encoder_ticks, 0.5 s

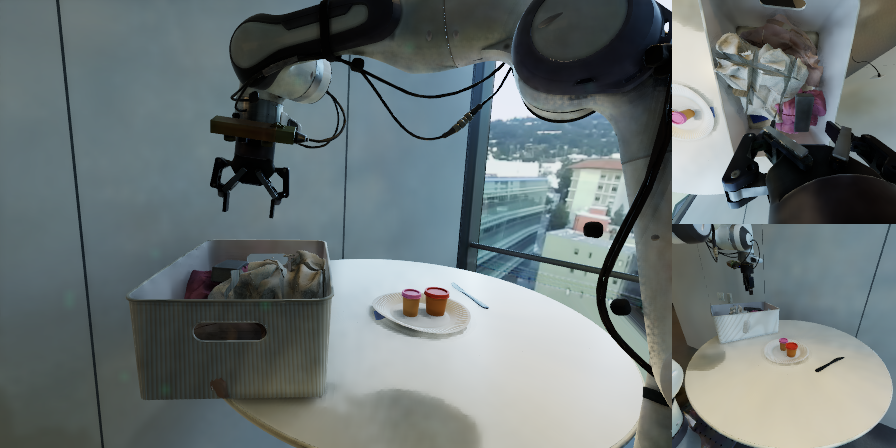R joints 2 14 14 -82 -2 102 53, 645 172 243, 9 8 -99, 61 79 12, 87. Camera 35 477 339, 74 -65 -16, -66 -75 3
2076,2213,2208,1119,2022,3214,2655,87

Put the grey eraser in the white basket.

2068,2210,2210,1110,2047,3216,2640,88
